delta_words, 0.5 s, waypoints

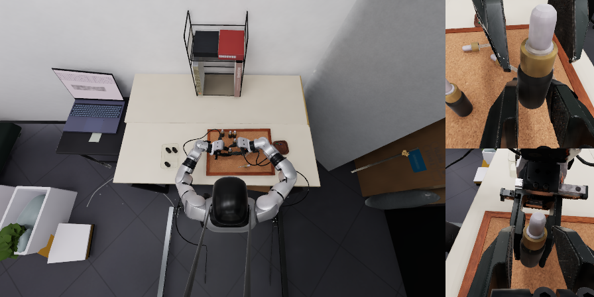R 31 895 331, -91 41 -5, -6 -3 100, 33. L 29 936 332, 92 37 -8, -9 -1 -100, 22. Camera 1045, -1 93 36, 100 1 0

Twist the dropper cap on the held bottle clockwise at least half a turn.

R cw 2 close 24 L up 1 tipaway 0 close 22
